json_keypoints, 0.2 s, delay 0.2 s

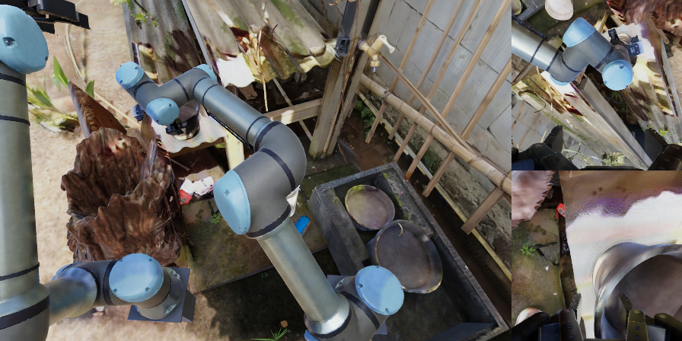R 551 316 470, 27 -16 -95, 94 27 22, 44. L 374 386 956, 67 -29 -68, 16 96 -24, 88. Camera -163 -15 1269, 55 4 -83, 5 -100 -1
{"right": {"points": [518.1, 335.2, 583.6, 520.7, 307.6, 462.5, 580.8, 324.8, 476.9]}, "left": {"points": [293.9, 420.3, 1037.7, 383.0, 437.5, 942.6, 365.7, 334.5, 968.6]}}

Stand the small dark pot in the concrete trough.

{"right": {"points": [519.2, 334.2, 581.7, 540.6, 311.9, 465.1, 563.1, 318.2, 470.5]}, "left": {"points": [293.8, 420.3, 1037.5, 383.1, 437.5, 942.4, 365.6, 334.5, 968.4]}}
